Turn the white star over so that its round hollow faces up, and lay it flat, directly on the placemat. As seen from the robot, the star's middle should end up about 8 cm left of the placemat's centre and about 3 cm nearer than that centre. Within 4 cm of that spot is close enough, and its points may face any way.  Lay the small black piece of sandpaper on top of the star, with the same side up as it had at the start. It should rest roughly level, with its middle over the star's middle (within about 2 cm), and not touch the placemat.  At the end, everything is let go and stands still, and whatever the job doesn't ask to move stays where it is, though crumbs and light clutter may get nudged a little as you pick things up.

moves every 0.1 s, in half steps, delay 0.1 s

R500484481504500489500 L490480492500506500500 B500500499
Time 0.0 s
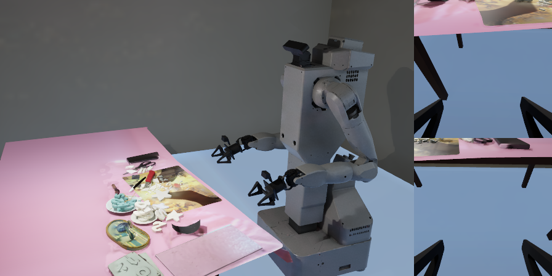C521 R515729777411535470468500595090e667718821 L556730658413536467464500593089e703718718 E500540

R501470466508500475500 L479464488500512500500
R496450456507500475500 L482448485498518499500
R493450464506502477500 L487440487496518501500
R495464473508502475500e413520538 L495448496498520499500
R495470471508500475500e314494709 L499456502499520497500
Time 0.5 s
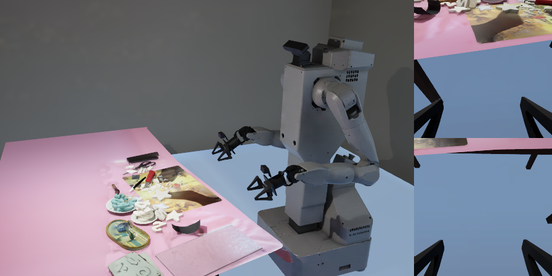C521 R516721768421555474470501595090e656722819 L553719657409535480479499598089e703719707 E500540

R498472474513496468500e257474755 L506460502499518497500
R501474479521498458500e224458744 L508460503498518499500
R508476471520492454500e242434710 L509462505498520499500
R510480476521492457500e279416670 L506480502498512499500
R513490494529496457500e323404634 L503490499
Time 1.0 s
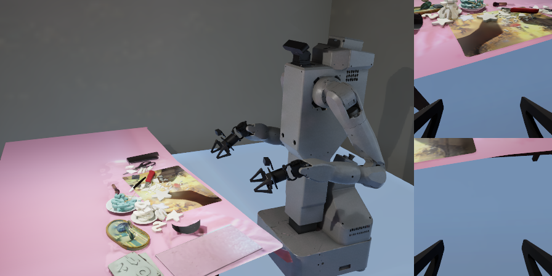C521 R514715762426561472469506595090e636720836 L555710658406535495494500600089e706715697 E500540

R512500496526492460500e349400609 L506486502499506496500
R508510501524494466500e391406573 L505482504501506496500
R501508509522500474500e434418539 L502484501
R490488503509498486500 L505480504499508497500
R497482497503500491500 L506484506499510497500
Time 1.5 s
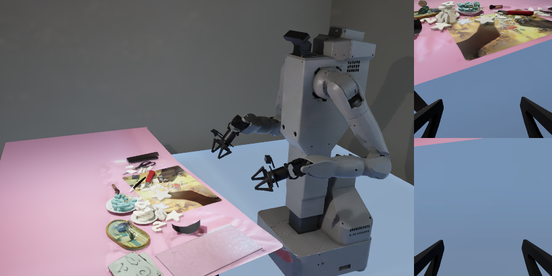C521 R516716761441578479467500594090e618705849 L556708658406535498497499600089e708703695 E500540

R503484492503500491500 L504488499
R500486500507504492500 L501496496
R498482493501500490500 L507484504501508496500
R503482486500500487500 L506482506501508496500
R498480493506504489500 L504486501
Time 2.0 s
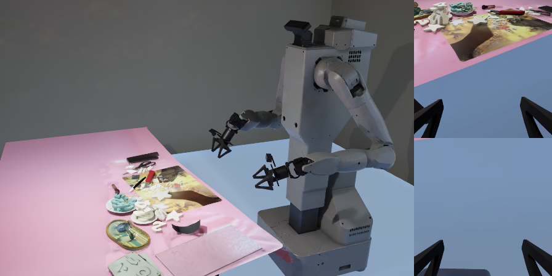C521 R516714759448583480466501594090e616692847 L557705659407535504504500600089e710688693 E500540

R499480491501500490500 L508480503499508497500
R505482487502500488500 L505482504501506498500
R500480494506504489500 L503486499
R498478493501502490500 L508482503499508497500
R501482490502500488500 L506482506499508497500
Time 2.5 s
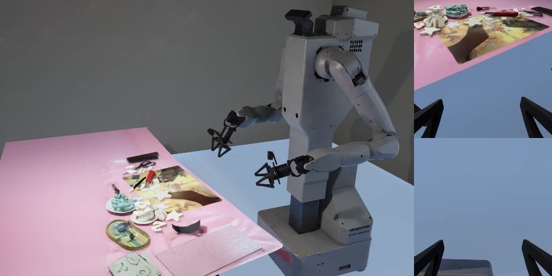C521 R516712757455588483467501594090e614680845 L558704660407536509509499600089e711675691 E500540

R498480493505502491500 L503486499
R498484499507504492500 L499494497
R501480490502502488500 L505480504501508498500
R505482487502500488500 L503476503501508498500
R498478493505504491500 L502484501
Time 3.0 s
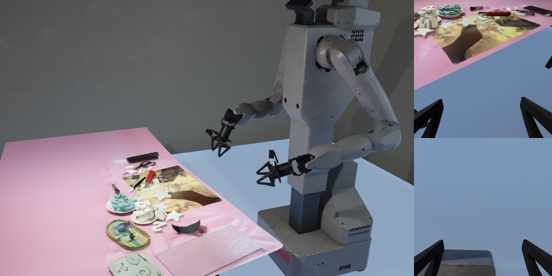C521 R517711755462592486466501594090e611669842 L560701661408536514515500599089e711662690 E500540

R497476490501502490500 L506478502499506497500
R503480486502500488500 L505478504499506497500
R501480492508502490500 L502484501
R496476492504500489500 L508478503499508497500
R499478489502502488500 L507478504501508498500
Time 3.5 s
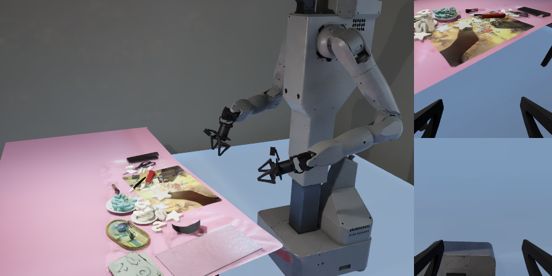C521 R517709754470595489467501594090e607657838 L562699662409537518519499598089e710650688 E500540

R496476492505504491500 L503482499
R495474490502502488500 L506478502498508499500
R503480486502500488500 L504478506500508500500
R498478493507502492500 L502484501
R493472489504502489500 L508476503499508497500
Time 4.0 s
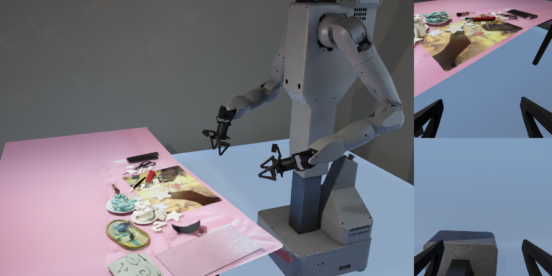C521 R517707752478597492466500594090e601644835 L563696663410536523524500597089e709638686 E500540

R501474484507504486500 L508476507499508497500
R495466477501498485500 L514464507499512497500
R497472484504502489500 L510476501499508497500
R493474496509504492500 L503484499
R490466486505502487500 L509474505499506497500
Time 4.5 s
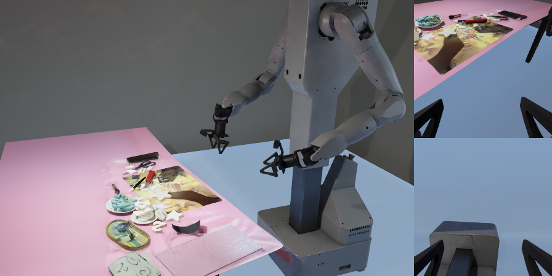C521 R515703748487599495466501594090e593631831 L566692664412537529531500595089e707627684 E500540

R505468460498496487500 L508472509499506497500
R495472490508504494500e288344565 L502478505
R486464491513508487500e230306554 L514478509501508498500
R490478516515508486500e254320553 L514484509501506498500
R478486541518512489500e289338549 L508492503
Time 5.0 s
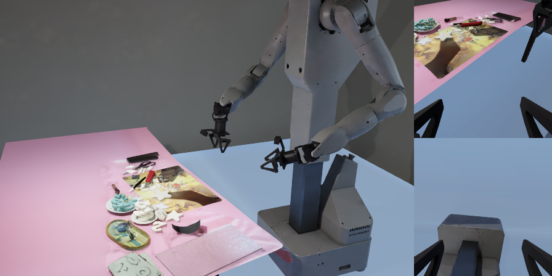C521 R521699736496600491461506592090e579619829 L568686667413536535537500593089e707621683 E500540

R473492561520514490500e323354543
R470494568520516492500e354374537
R470496568517516493500e386394531
R470496564514514496500e417416527
R467494552511512499500e445438519
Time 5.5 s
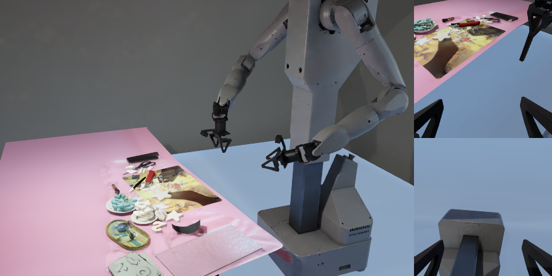C521 R521699739500600497464503593090e562607833 L568686667414537534537500593089e708620682 E500540

R469490534506508502500e471464509
R480490510
R495494496
R508500494
R508502494
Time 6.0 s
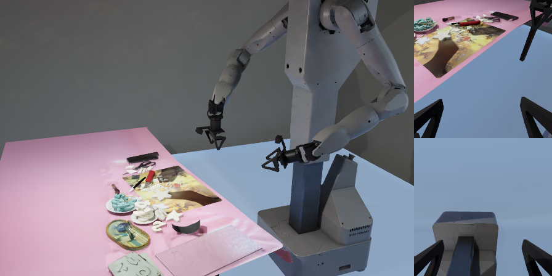C521 R515697745499600501468499595090e556601836 L568686667414537534537500593089e708620682 E500540

R506500496
R503500497
hold
hold
R501496498
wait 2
E500631
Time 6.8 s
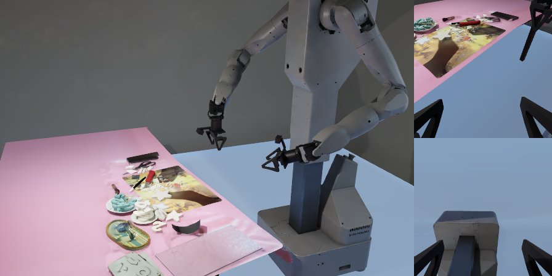C521 R516698744499600500468500595090e556601835 L568686667414537534537500593089e708620682 E500545

E500631
E500584
E500519
hold
hold
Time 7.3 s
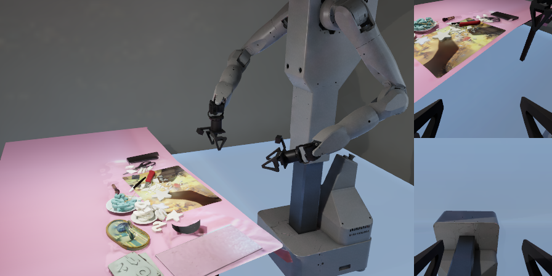C521 R516698744499600500468500595090e556601835 L568686667414537534537500593089e707620682 E500566

B505502500
B509503499
B514505500
B517506500
B519507500
B519507500
B519507500
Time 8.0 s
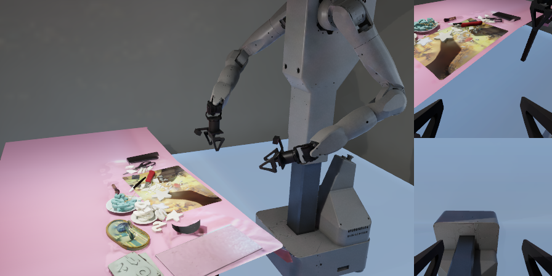C521 R512698741499600500468500595090e552601833 L564686664414537534537500593089e704620679 E500566

B519507500
B519507500
B519507500
B519507500
B519507500
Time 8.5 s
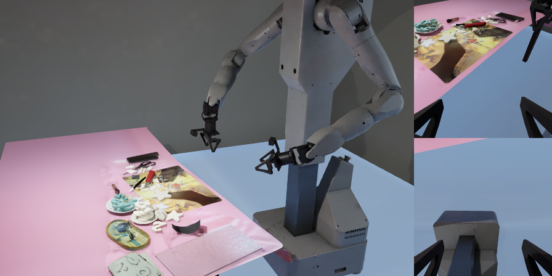C521 R507698737499600500468500595090e547601829 L559686660414537534537500593089e699620675 E500566

B519507500
B519507500
B519507500
B519507500
B519507500
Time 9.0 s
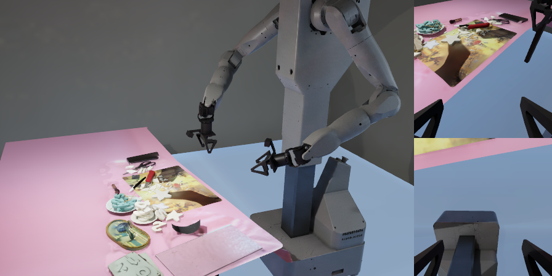C521 R502698734499600500468500595090e542601825 L554686656414537534537500593089e694620672 E500566

B519506500
B519506500
B519507500
B519507500
B519507500
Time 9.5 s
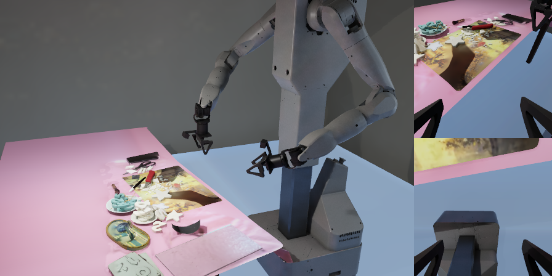C521 R497698730499600500468500595090e537601822 L549686653414537534537500593089e689620668 E500566

B519507500
B519507500
B519507500
B519507500
B519507500
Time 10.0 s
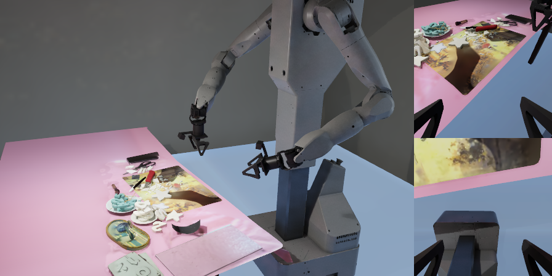C521 R492698726499600500468500595090e532601818 L544686649414537534537500593089e684620664 E500566

B519507500
B519507500
B519507500
B519507500
B519507500
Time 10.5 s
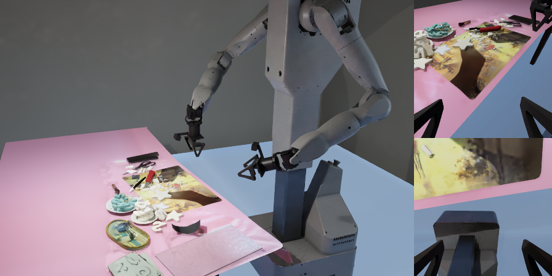C521 R488698723499600500468500595090e528601814 L539686645414537534537500593089e679620661 E500566

B519507500
B519507500
B519507500
B519507500
B519507500
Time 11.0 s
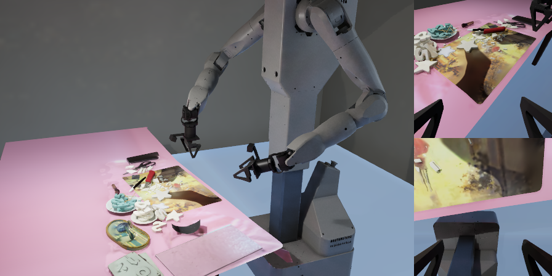C521 R483698719499600500468500595090e523601811 L534686642414537534537500593089e674620657 E500566

B519507500
B519506500
B519506500
B519506500
B519507500
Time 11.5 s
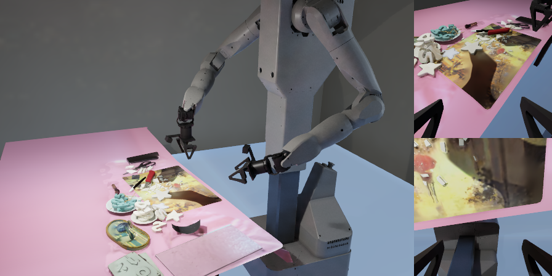C521 R478698715499600500468500595090e517601807 L529686638414537534537500593089e669620653 E500566

B519507500
B520507500
B520507500
B520507500
B519507500
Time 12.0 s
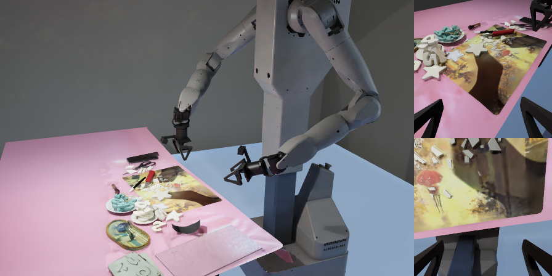C521 R472698711499600500468500595090e512601803 L524686634414537534537500593089e663620649 E500566

B519507500
B519507500
B519507500
B519507500
B519507500
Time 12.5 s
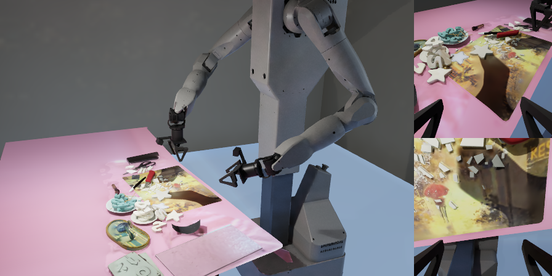C521 R467698708499600500468500595090e507601799 L518686630414537534537500593089e658620646 E500566

B519507500
B519507500
B519507500
B519507500
B519507500
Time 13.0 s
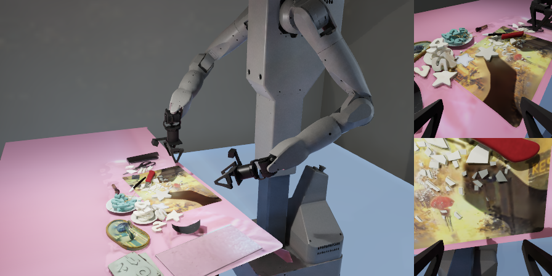C521 R462698704499600500468500595090e502601795 L513686626414537534537500593089e653620642 E500566

B519507500
B519507500
B519507500
B519507500
B519507500
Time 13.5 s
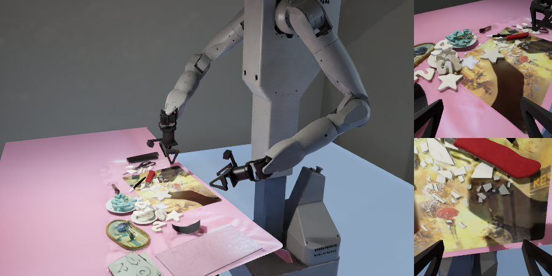C521 R457698700499600500468500595090e497601792 L508686623414537534537500593089e648620638 E500566

B519507500
B519507500
B519507499
B519507500
B519507500
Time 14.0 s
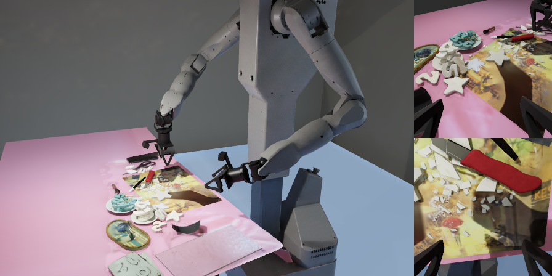C521 R452698697499600500468500595090e492601788 L504686619414537534537500593089e644620635 E500566

B519507500
B519506500
B519506500
B519507500
B519507500
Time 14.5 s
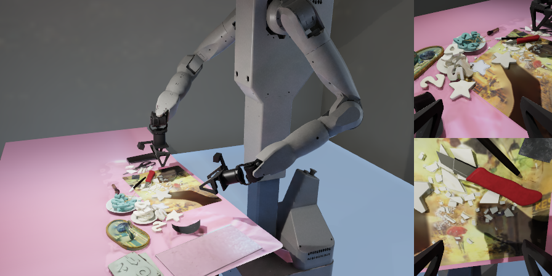C521 R447698693499600500468500595090e487601784 L498686615414537534537500593089e638620631 E500566

B519507500
B519507500
B519507500
B519507500
B519507500
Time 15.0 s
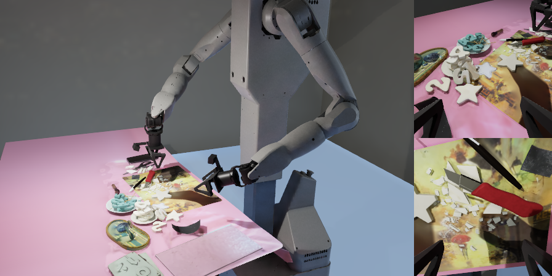C521 R442698689499600500468500595090e481601780 L493686612414537534537500593089e633620627 E500566

B519507500
B519507500
B519507500
B519507500
B519507500
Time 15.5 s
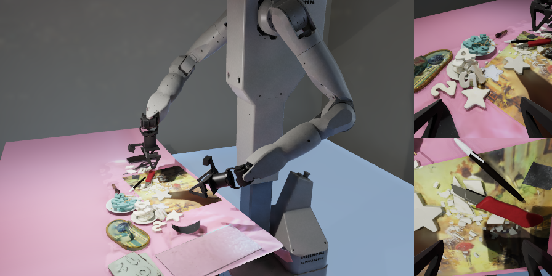C521 R437698685499600500468500595090e476601777 L488686608414537534537500593089e628620623 E500566

B519507500
B519507500
B519507500
B519507500
B519507500
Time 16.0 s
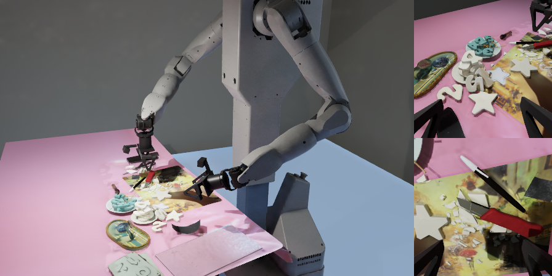C521 R431698681499600500468500595090e471601773 L483686604414537534537500593089e623620619 E500566

B519507500
B519507500
B519507500
B519506500
B514505500
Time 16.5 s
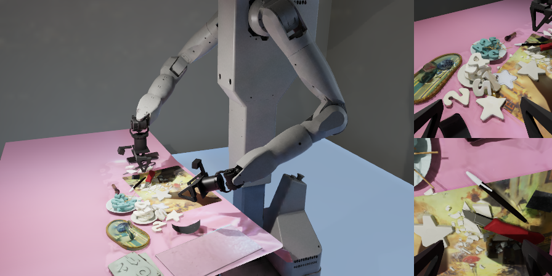C521 R427698678499600500468500595090e467601770 L479686601414537534537500593089e619620616 E500566

B510504500
B505502500
hold
hold
hold
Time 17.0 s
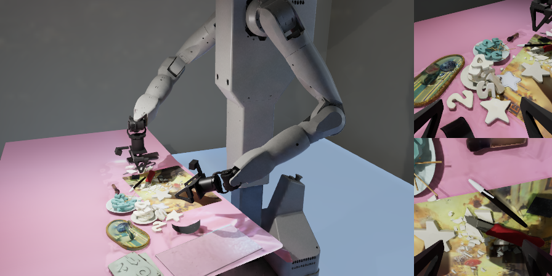C521 R425698676499600500468500595090e464601768 L476686599414537534537500593089e616620614 E500566

R524504485500500500483
R550512471500500500483
R562512460501498498492e481488475
R558508452e481490468
R552508454
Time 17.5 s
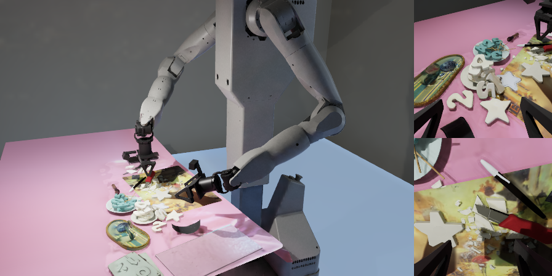C521 R438703672501600502468498595071e463601765 L476686599414537534537500593089e616620614 E500566

R542506457
R551514460498502499500
R557520462
R552520465
R537514477
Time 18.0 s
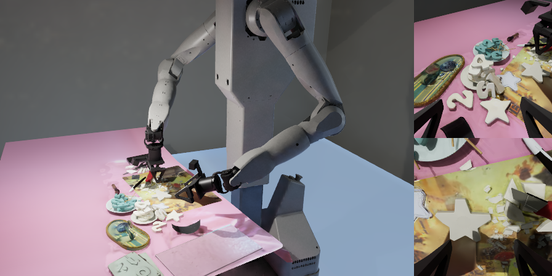C521 R448706661499600500469500595071e463603758 L476686599414537534537500593089e616620614 E500566

R526516486
R520520490
R518520491
R522518491
R520514490e522518491
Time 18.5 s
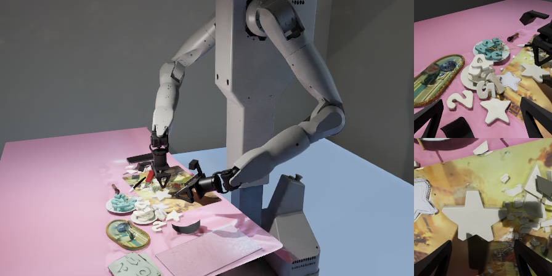C521 R453711659500600500469500595071e465606754 L476686599414537534537500593089e616620614 E500566

R514510490e522516493
R516512495
R516512497
R510510495
R506506494
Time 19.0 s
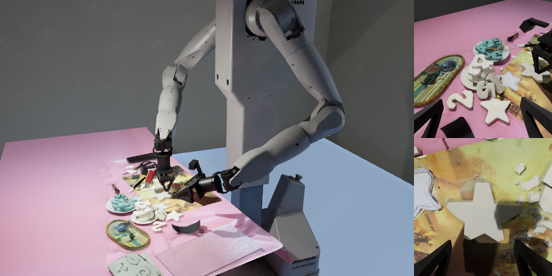C521 R456713657500600500469500595071e468609753 L476686599414537534537500593089e616620614 E500566

R505502498
R504500499
hold
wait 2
R503514503
R503526503501500503500
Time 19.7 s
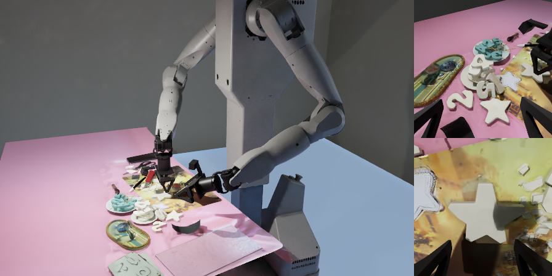C521 R456714657500600500469500595071e469609752 L476686599414537534537500593089e616620614 E500566

R504528506
R506514502
R503510499
R500510500
R500512500e514508496
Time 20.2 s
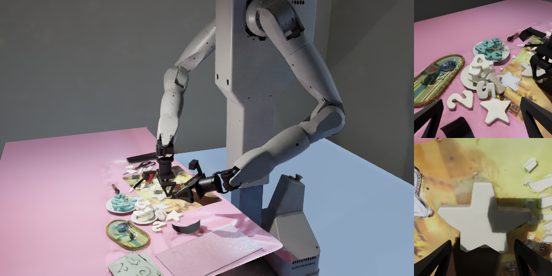C521 R456720658499600501469499595071e471611750 L476686599414537534537500593089e616620614 E500566

R500512500e514508496
R506516502
R503512499
R501504498
hold
